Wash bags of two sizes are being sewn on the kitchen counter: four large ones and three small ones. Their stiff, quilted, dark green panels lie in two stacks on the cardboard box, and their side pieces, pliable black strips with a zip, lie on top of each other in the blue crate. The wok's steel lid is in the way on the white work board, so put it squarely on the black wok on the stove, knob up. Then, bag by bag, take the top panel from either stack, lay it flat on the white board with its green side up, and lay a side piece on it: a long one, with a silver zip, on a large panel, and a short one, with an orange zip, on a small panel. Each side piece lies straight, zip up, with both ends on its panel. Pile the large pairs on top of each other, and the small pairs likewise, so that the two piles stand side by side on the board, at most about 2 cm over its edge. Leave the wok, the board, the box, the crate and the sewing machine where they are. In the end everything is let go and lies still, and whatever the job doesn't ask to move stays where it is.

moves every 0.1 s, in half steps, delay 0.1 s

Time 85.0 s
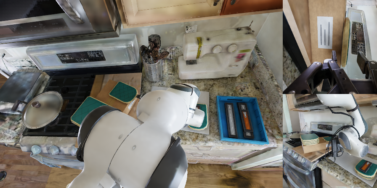C555 R465674364415517550486401509041e479568270

R498506497
hold
hold
hold
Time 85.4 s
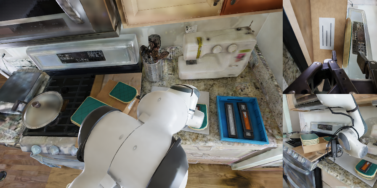C555 R465675363415517551485401509041e479568270

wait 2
R488496508
R475496514500504500500
R463496520
R452498522499506498500
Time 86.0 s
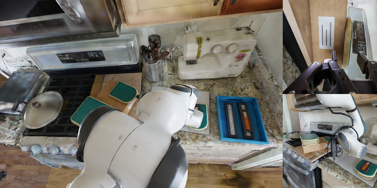C555 R463675365416517552486401509041e478568270

R451498520499506498500
R454498518
R468486509499502498489
R483476504499502498489
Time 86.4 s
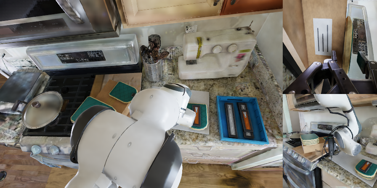C555 R457675368418517554486401509040e476567271

R494466499499502498482
R499462498499502498490
R498470497497500499471
R498480497496500501479
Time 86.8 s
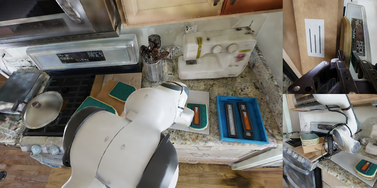C555 R456672369418517555485401508020e474565269

R498490497496500501481
R498496497494500502485
R498496497495500503485
R497496499495500503485
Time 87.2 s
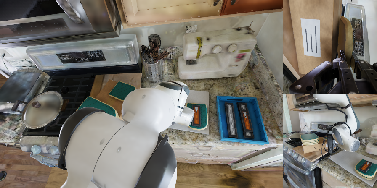C555 R456670368418517555485401508015e473563268

R497494499
R498494501
R497496499
hold
